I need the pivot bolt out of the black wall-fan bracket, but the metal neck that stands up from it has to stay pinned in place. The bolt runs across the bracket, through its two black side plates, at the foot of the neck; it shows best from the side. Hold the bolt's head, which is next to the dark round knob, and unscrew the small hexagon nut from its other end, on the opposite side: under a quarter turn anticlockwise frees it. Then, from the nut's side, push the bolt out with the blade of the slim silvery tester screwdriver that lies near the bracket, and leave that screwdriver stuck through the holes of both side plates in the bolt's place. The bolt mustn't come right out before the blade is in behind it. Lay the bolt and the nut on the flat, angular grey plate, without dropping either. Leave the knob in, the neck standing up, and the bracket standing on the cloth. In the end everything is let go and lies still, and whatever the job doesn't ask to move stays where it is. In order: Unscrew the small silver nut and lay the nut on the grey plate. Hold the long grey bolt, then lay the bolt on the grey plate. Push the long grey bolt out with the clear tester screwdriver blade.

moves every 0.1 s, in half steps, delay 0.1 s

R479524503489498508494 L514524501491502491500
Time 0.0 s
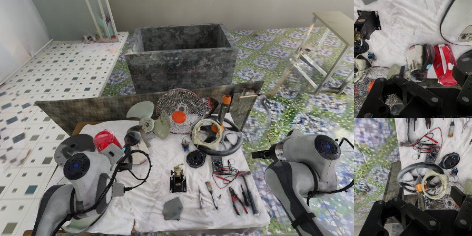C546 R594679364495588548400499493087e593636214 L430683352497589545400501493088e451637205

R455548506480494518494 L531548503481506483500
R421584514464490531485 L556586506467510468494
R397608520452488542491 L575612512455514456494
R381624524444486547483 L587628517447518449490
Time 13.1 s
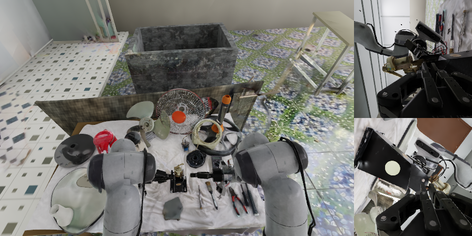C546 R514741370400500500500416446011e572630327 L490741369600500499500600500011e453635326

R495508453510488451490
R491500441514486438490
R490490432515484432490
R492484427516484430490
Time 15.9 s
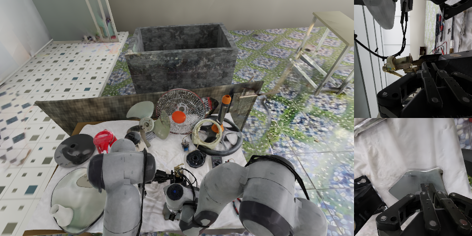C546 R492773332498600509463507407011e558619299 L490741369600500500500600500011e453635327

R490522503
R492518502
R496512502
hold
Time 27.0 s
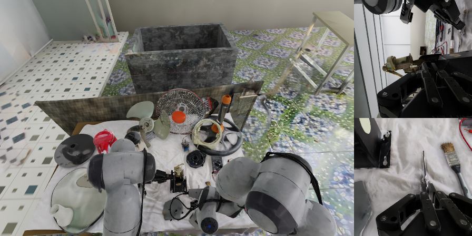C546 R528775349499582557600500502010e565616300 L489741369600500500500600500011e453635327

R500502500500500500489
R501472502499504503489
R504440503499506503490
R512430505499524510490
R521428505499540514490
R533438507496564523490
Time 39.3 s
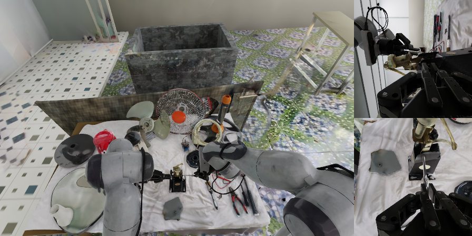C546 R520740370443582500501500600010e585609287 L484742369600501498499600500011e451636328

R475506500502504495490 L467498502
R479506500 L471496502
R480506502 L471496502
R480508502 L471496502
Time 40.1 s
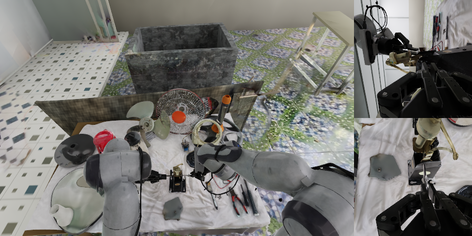C546 R515739370444583502502499600010e583610287 L479742369600501498499600499011e448637329

R495508503 L488496502
R495508503 L488496502
R496508502 L488496502
R496508502 L490496503
R501506502 L493496504
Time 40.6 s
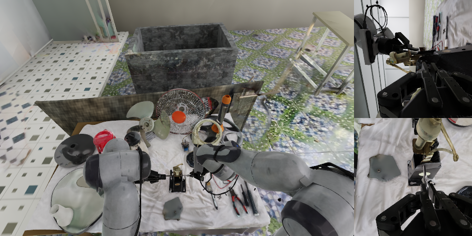C546 R514740370444583502502499600010e583610287 L478742369600501499499600499011e448638329

R504504503 L497494504
R505502502 L499494503
R505500502 L502494504
R505500502 L502494504
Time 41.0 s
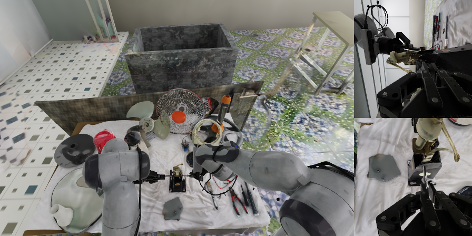C546 R514740370445583502503499600010e582610288 L477742369600501499499600500011e447638329

R505500502 L502494504
R505500502 L502494504
R504500500 L502494504
R504500500 L502494504
L504494503
L504494503
L503494501
L503494501
R497498499 L498494501
R493498499 L494496501
R488496500 L491496500
R484496500 L489496501
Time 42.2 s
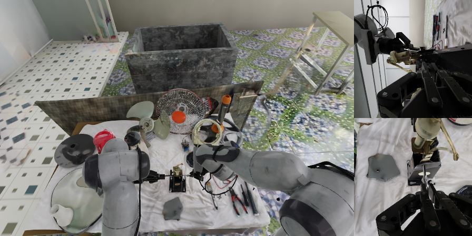C546 R514740370445583502503499600010e582610288 L477742370600501499499600500011e447638329

R479496500 L487496500
R477496499 L488496500
R472496499 L487496500
R470498500 L486496499
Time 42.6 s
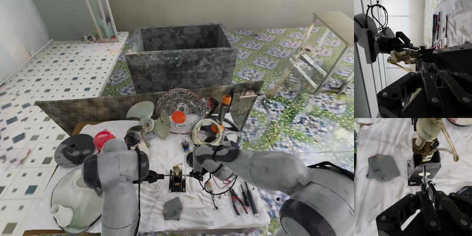C546 R513740370445583502503499600010e582610288 L475742370600501500499600500011e446638329

R475498500 L487496498
R478500501 L490496499
R482500501 L495496498
R484498500 L496496497
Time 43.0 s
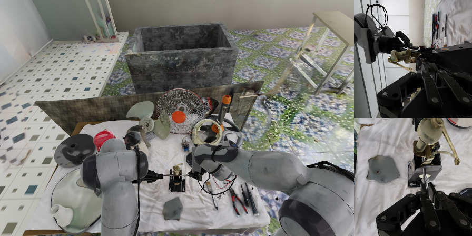C546 R512740371445583502502499600010e581610288 L474742370600501500499600500011e446638329

R484498500 L500496496
R484498500 L501496493
R486498499 L501498493
R490500499 L499500494
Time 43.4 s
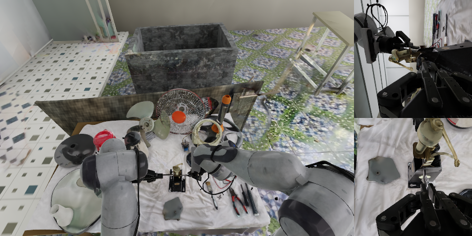C546 R511740371445583502502499600010e581610288 L474742371600501500499600501011e445638329

R496502500 L500500496
hold
hold
hold
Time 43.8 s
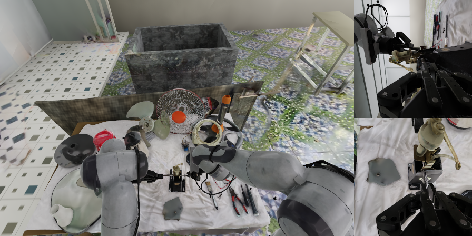C546 R510740370445583502503499600010e581610289 L474742370600500500500600500011e445638329

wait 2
R498498501 L493500499
R494500501 L488500500
R492500502 L485500501
R489500501 L480502504
R487502500 L477502504
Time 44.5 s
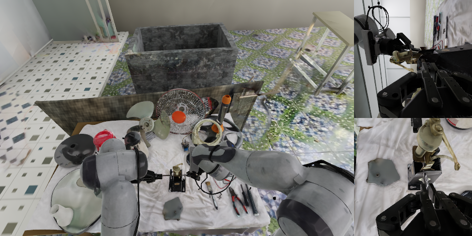C546 R510740371445583502503499600010e580610289 L473741369600500499500600500011e445638329

R486502499 L477502504
R488502500 L484502504
R493502499 L490504503
R496502500 L495504503
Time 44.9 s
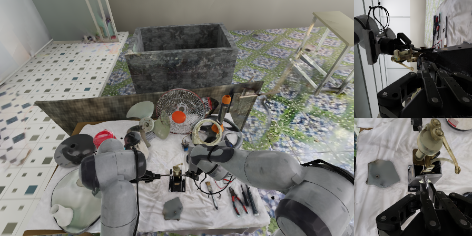C546 R508740371445583502503499600010e580610289 L470741370600500499500600500011e444639330

L497504504
L497502504
L497502504
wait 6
R500500500500500500521 L493502483492498502490
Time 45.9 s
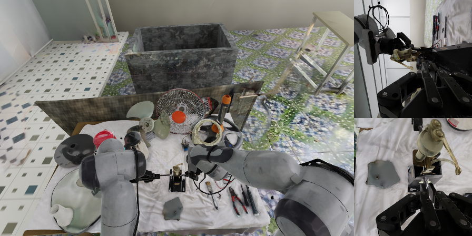C546 R507740371445583502503499600010e579610290 L469741370600500499500600500011e444639330

R500500500500500500521 L485504469482496505490
R500500500500500500521 L490514453464494508490
R500500500500500500511 L501522443452492512490
L515530435439490517490
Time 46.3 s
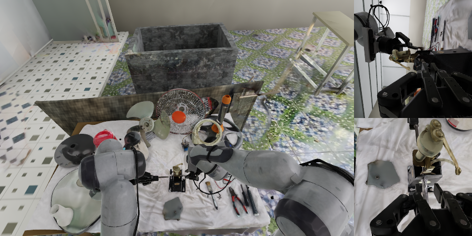C546 R507740371445583502503499600031e579610290 L467742367600501500499600492011e443639330

L525532429434490520490
R509486500 L534528429428490523490
R518472499 L537522430428490523490
R529460498 L540518435427490524490
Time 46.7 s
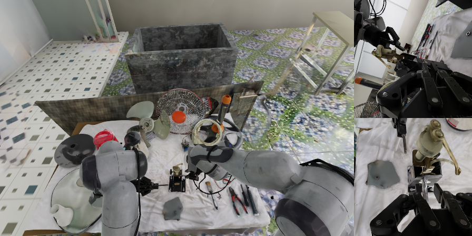C546 R507740371445583502503499600031e579610290 L467750359600510502492591459011e445638329

R537448496 L539516438428490523490
R551428493 L540514444428488523490
R562414484 L540514448427488521490
R567412477 L540514453426488522490
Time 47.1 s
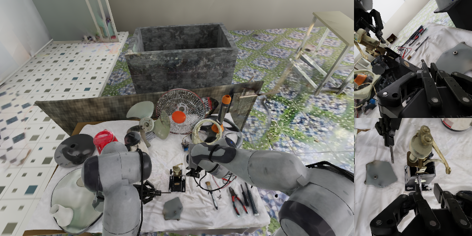C546 R509735374446584504504498600031e582610287 L472756351597522500486564424011e450633325

R568418470 L540514456426488522490
R554442466 L539516458428490523490
R540466465 L539514458430490522490
R531486465 L534514463440492519490
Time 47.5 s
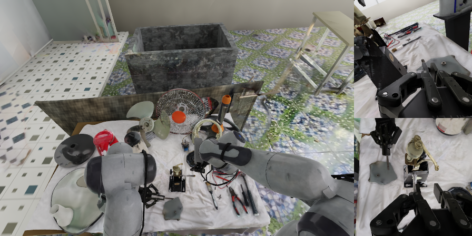C546 R515724374444583504505498600031e589609279 L476760346595531494485528405011e455631322

R527496469496496497500 L531512465450492516490
R522496477 L528518471468494513490
R516492487 L526526477481496508490
R508490493 L522520481491498505490
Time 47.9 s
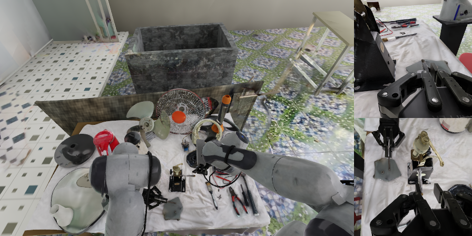C546 R518724371445584502503499600031e591609276 L480763343593536489487503401011e458631321

R502492499 L518516488496498505490
R498496501 L512514493497496504490
L510510497497496504490
R499502503 L510508497497496504490
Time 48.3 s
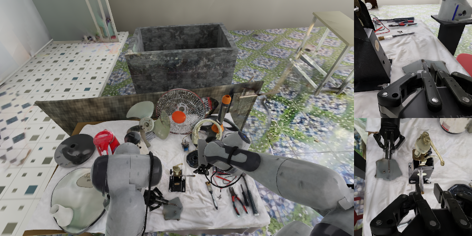C546 R519723370445583502503499600031e592609274 L481765341592536487486501401011e459631322

R499504503 L510508497497496504490
R499504503 L510506497
R499504503 L509504495
R499504503 L505500497
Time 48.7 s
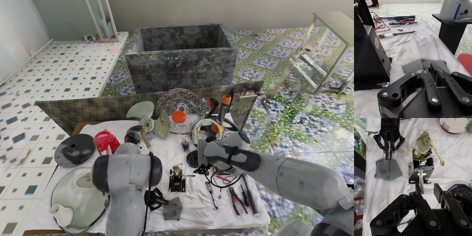C546 R519723370445583502503499600031e592609274 L481766341592537488487500401011e459631322

R499504503 L504498498
R499504503 L503496501
R499504503 L501494502
R499504503 L501494502
R499504503 L501494502
R499504503 L499494503
R499504503 L499494503
R497502504 L499494503
R497502504 L500496500
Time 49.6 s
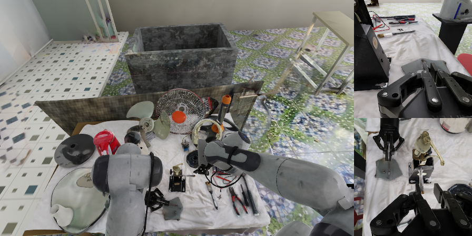C546 R519723370445583502503499600031e592609274 L482766341592537488488499401011e459631322

R497500504
R497498504
R497498504
R497498504
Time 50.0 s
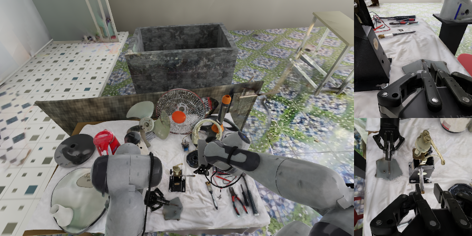C546 R519723370445583502503500600031e592609275 L482766341592537488488499401012e459631321

R497498504
R497498504
R497498504
hold
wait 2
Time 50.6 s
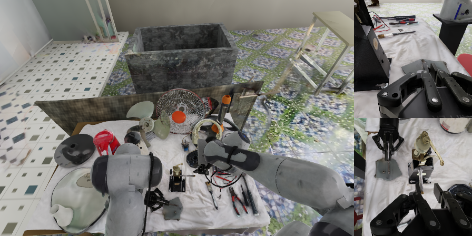C546 R519723370445583502503499600031e592609275 L482766341592537488488499401012e459631321

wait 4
L500506500
L500514500
L500520500
L500528500
L500528500
L500528500
L500526500502500499514
L499524503502500499513
L499522503502500499513
L497516504
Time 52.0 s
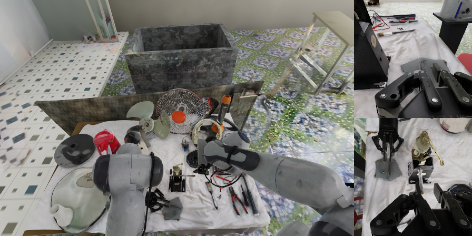C546 R519723370445583502503499600031e592609275 L482767340592538489488499401020e460632322

L496508505
L497500506
L498494505
L501490502
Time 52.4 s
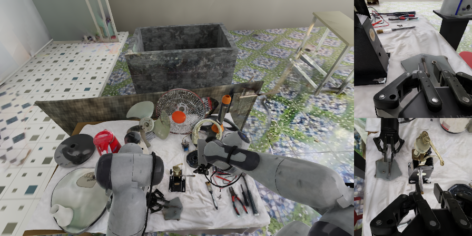C546 R518723370445583502503499600031e592609275 L482770341592538489488499401025e460634325

L504490498
L504492498
L504492498
L488484500
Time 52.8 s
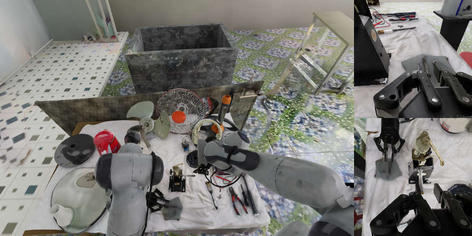C546 R518723370445583502503499600031e592609275 L482770341592538489488500401025e460634325

L476474502
L462462502
L455450502
L452428504
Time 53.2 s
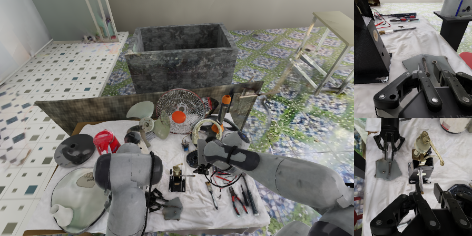C546 R518723370445583502503499600031e592609275 L479769341592537489488500401025e458633324

L453408505
L459404504
L467406502
L482430496
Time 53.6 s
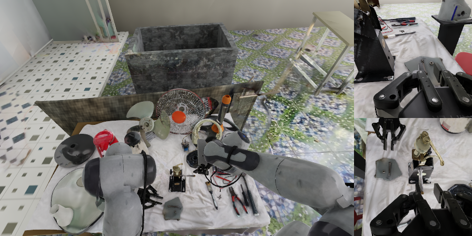C546 R518723370445583502503499600031e592609275 L472759343592537489487501401025e454628319

L492454490
L500474487
L501488486
L500492487495502503500
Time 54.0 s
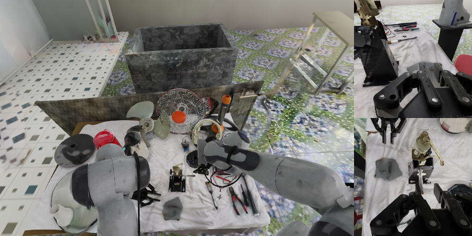C546 R518723370445583502503499600031e592609275 L471753344593536490489502401025e451623313

L498492488495502503500
L498492492
L498492496
L499494498
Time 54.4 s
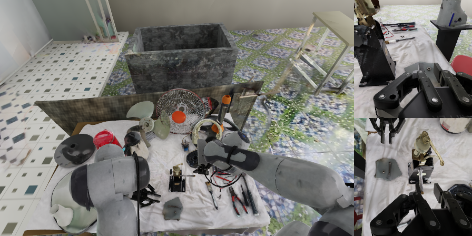C546 R518723370445583502503499600031e592609275 L471753342592536488488500401025e451623313

hold
hold
hold
L502504499
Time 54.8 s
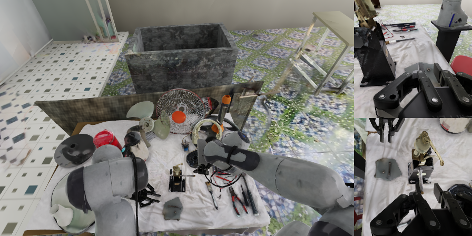C546 R518723370445583502503499600031e592609275 L470751342592537489488500401025e450622311

L500504500
L500504500
hold
hold
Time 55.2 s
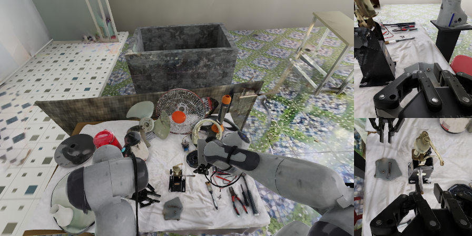C546 R518723370445583502503499600031e592609275 L471752342592537489488500401025e450621310

hold
hold
hold
hold
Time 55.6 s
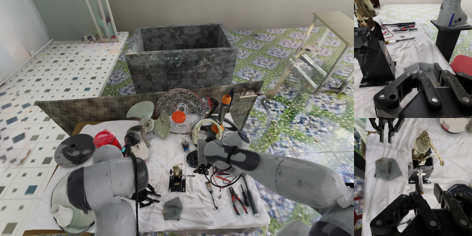C546 R518723370445583502503499600031e592609275 L471752342592537489488500401025e450621310

hold
hold
hold
hold
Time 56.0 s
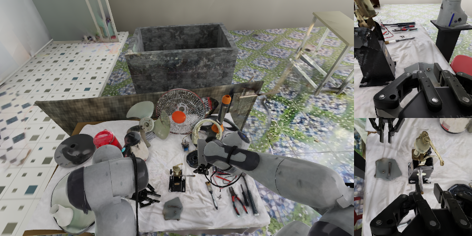C546 R518723370445583502503499600031e592609275 L471752342592537489488500401025e450621310

hold
hold
hold
hold
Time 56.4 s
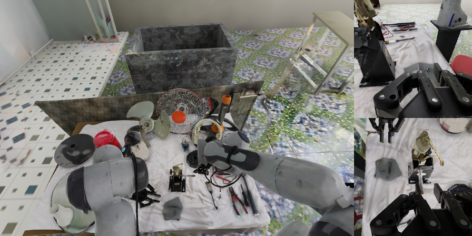C546 R518723370445583502503499600031e592609275 L471752342592537489488500401025e450621310

done
